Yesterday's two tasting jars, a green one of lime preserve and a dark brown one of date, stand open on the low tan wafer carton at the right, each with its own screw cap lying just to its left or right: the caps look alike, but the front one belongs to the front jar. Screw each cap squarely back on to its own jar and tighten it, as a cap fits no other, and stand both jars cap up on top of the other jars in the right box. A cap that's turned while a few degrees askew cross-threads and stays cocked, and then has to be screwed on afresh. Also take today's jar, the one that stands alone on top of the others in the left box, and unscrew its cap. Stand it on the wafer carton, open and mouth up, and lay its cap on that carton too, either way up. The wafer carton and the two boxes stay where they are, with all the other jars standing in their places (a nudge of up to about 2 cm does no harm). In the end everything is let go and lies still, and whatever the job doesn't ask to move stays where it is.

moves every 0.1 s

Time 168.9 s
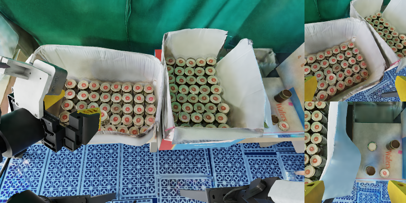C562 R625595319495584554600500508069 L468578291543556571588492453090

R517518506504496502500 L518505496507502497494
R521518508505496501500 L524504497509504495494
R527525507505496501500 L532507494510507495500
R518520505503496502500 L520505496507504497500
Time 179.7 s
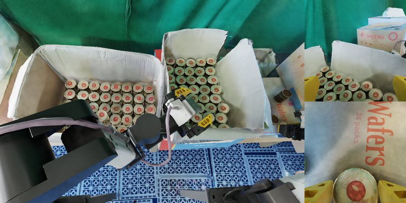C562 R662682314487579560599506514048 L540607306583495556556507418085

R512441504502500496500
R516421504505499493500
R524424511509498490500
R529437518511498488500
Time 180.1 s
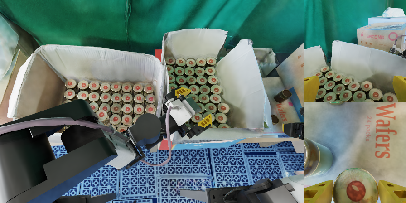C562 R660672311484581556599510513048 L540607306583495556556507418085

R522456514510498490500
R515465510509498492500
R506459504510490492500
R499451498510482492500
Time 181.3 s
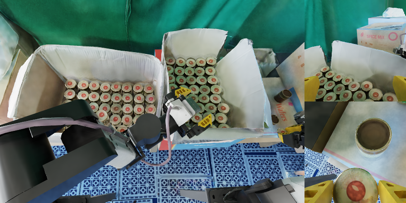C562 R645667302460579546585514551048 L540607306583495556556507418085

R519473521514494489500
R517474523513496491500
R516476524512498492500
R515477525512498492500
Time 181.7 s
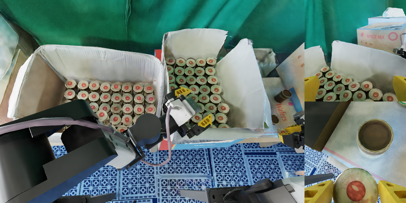C562 R645667302460579546584512553048 L540607306583495556556507418085

R514476525512498493500
R513476523511499493500
R514476521511499494500
R514475520511499494500
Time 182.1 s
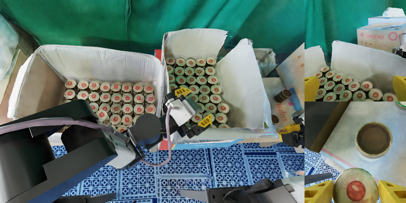C562 R645668303460579546584511554048 L540607306583495556556507418085

R515475520511499494500
R515475520511499494500
R514476519510500494500
R515477516509500494500
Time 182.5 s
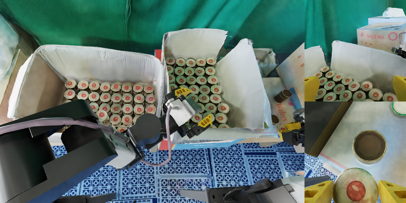C562 R646665306461578550584507554048 L540607306583495556556507418085

R513481512507500495500
R508490506504500497500
R502498501
R500502499
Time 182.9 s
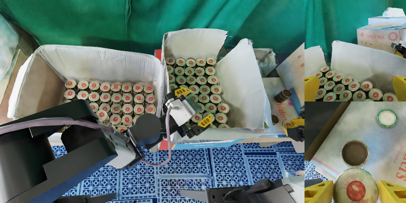C562 R648661308464576554584501555048 L540607306583495556556507418084

R500502498
R500502498
R500502498
R500502498
R499502498
R499502498
R499502498
R499502498
R492503508
R487503515
R484503515
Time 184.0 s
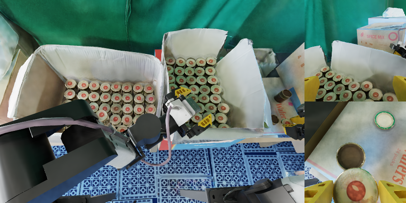C562 R648662311465577554583498556048 L540607306583495556556507418084

R482501514498500504500
R486500512498501503500
R487500511498502502500
R487500510499502502500
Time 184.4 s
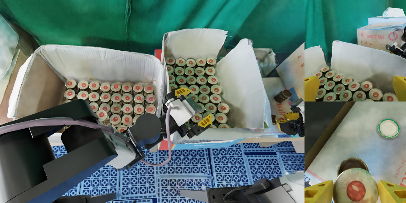C562 R644663315465577553583499556048 L540607306583495556556507418084

R489499508498502503500
R491501506498502503500
R493504504499502502500
R493506504
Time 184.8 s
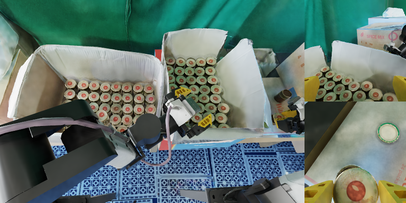C562 R644663318465577554583498556048 L540607306583495556556507418084

R491508502498501503500
R491507501498501503500
R492506500498501503500
R492506498498501504500
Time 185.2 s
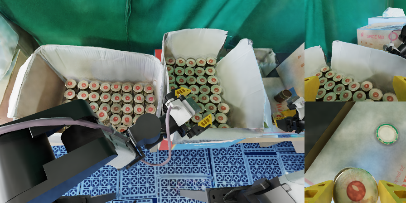C562 R644663319466577554583498555048 L540607306583495556556507418084

R491506498498501504500
R492506498498501504500
R492506498498501504500
R492506498498500503500
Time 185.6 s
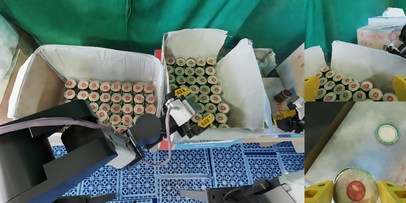C562 R643664318466577554584499555048 L540607306583495556556507418084

R493506498498500503500
R495505498
R497505499
R497505499
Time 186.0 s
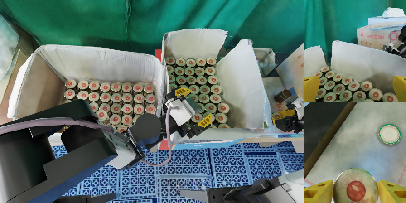C562 R642664319465577554584500555048 L540607306583495556556507418084

R498504499
R498503499
hold
hold
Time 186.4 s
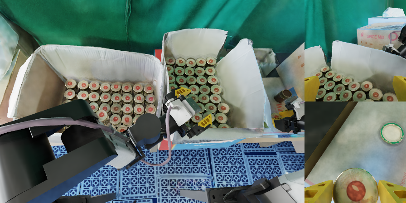C562 R642665318464577553584501555048 L540607306583495556556507418084

hold
R500502500
R500504500
R501505500
R502505501
R503503502
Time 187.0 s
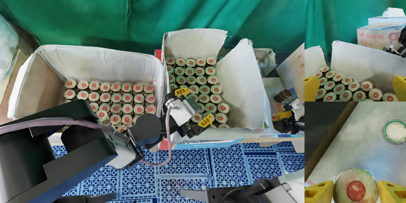C562 R641666318463577553584502555048 L540607306583495556556507418084

R503501502
R503501501501500499514
R504501501501500498506
R504501501
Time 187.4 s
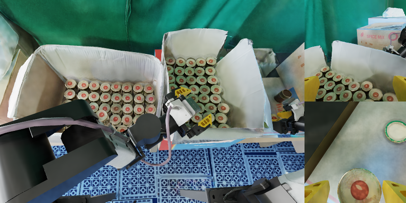C562 R641667318463576553584502555056 L540607306583495556556507418084

R504499502
R503499501
R502499500
R502499500
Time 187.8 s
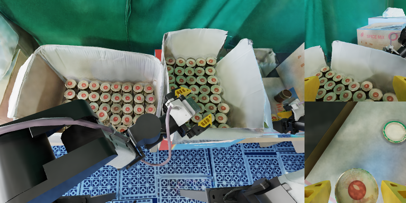C562 R641667318464577553584501555054 L540607306583495556556507418084

hold
hold
R501499500500500500506
R501500500500500500506
hold
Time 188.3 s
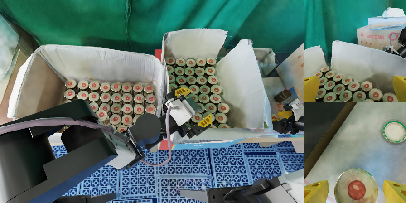C562 R641667318464577553584501555059 L540607306583495556556507418084

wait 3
R501507500
R500512501
R500514501
R499513501
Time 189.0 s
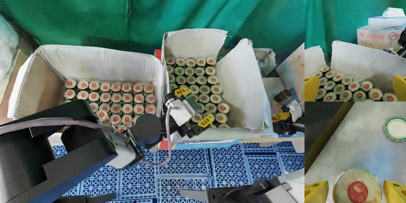C562 R641670318464577553584501555059 L540607306583495556556507418084

R500511502
R501510503
R500510503499500500500
R501508503
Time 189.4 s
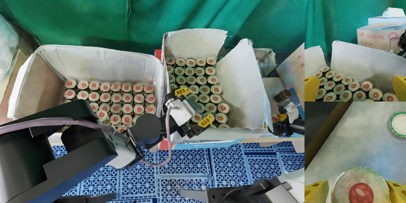C562 R640673318463576553584502555059 L540607306583495556556507418084

R502507504
R503507505
R503505505
R503503505
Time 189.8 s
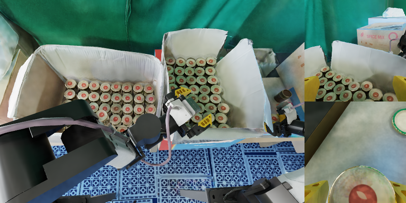C562 R640675318463576553584503555059 L540607306583495556556507418084

R503501505500500499496
R503501504
R503501504
R502501503
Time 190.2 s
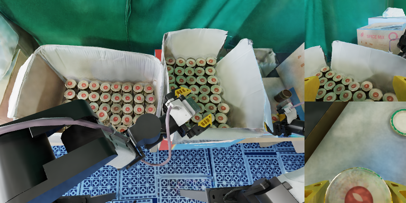C562 R641675318463577553584502555056 L540607306583495556556507418084

R501500502
hold
R501500500500500499494
R501500500500500499494
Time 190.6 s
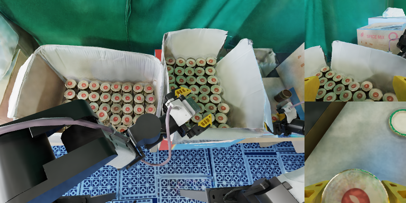C562 R641676319464577553584502555052 L540607306583495556556507418084

R500500500500500500488
R499500500500500500488
R499500500500500500488
R499500500500500500494
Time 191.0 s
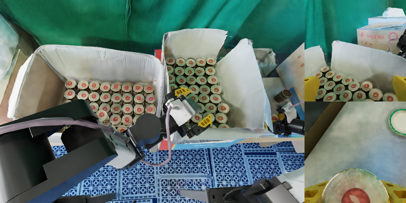C562 R641676319464577553584501555047 L540607306583495556556507418084

R499500500500500500494
R499500499500500500494
R499500500500500500504
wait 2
R503490504
R507480508
R508471509
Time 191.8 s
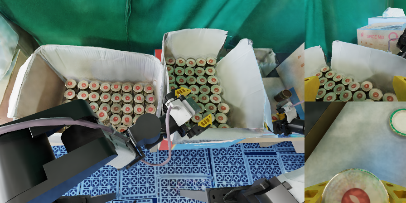C562 R641675319463578551584504555047 L540607306583495556556507418084

R510464509
R514446509503500498500
R521428510505500496500
R529416514507500493500
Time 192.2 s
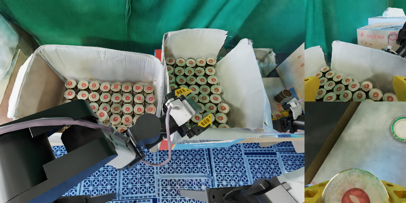C562 R640665319459578548583510555047 L540607306583495556556507418084

R527433514508500492500
R526435511508499493500
R516432506507496495500
R514420507510493494500
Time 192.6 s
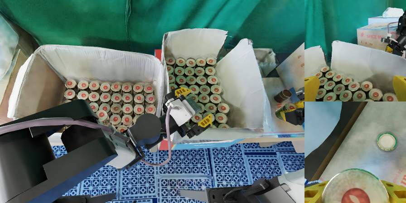C562 R643650321458578547582510557047 L540607306583495556556507418084

R518431509512494491500
R513427510515492489500
R503425506515490492500
R490418504516486493500
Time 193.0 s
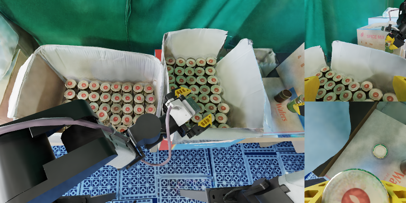C562 R643634321456577547577504564047 L540607306583495556556507418084

R486412506519484490500
R491430507517488491500
R480438505516487492500
R465443503513485496500
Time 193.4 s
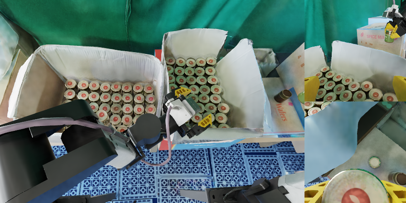C562 R639618321454575548568495573047 L540607306583495556556507418084

R454448500511485499500
R452455499510487499500
R454464496508489501500
R453472494505490503500
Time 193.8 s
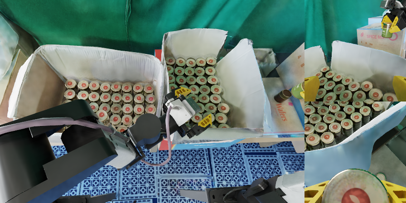C562 R625609321447573544557492582047 L540607306583495556556507418084

R453476494504491504500
R452478493504492505500
R452480493503493505500
R451481492502494505500
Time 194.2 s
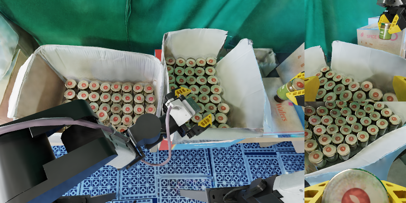C562 R610607319441572537549496587047 L540607306583495556556507418084

R451482493501495506500
R452484493501495506500
R453485493501496507500
R453487493500496507500
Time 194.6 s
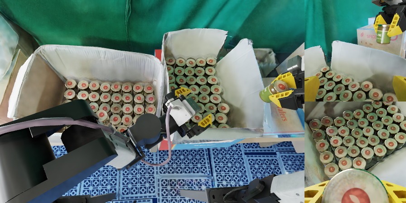C562 R595607316434570528541502591047 L540607306583495556556507418084

R454486494500497507500
R454486494500497507500
R454487494500498507500
R453487494499498508500
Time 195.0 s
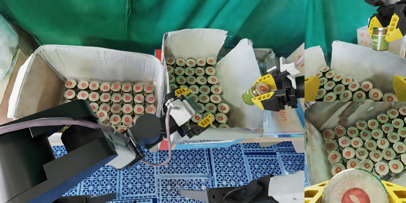C562 R580607314430569520534507594047 L540607306583495556556507418084

R453487493499498509500
R456487493499498509500
R468487495500500507500
R473487496500500507500
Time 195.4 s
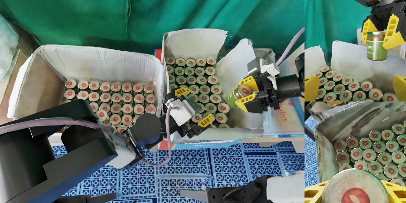C562 R568607312426566514529512595047 L540607306583495556556507418084

R476487497500501507500
R475487497500500507500
R478487497501500506500
R481487497501501506500
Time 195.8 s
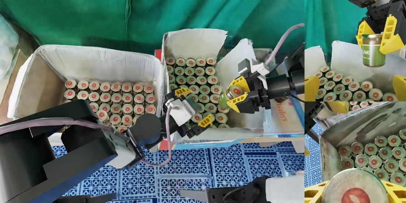C562 R561607311425565510526515595047 L540607306583495556556507418084

R484487497501501506500
R486487497501501506500
R487487498502501506500
R486487498502501505500
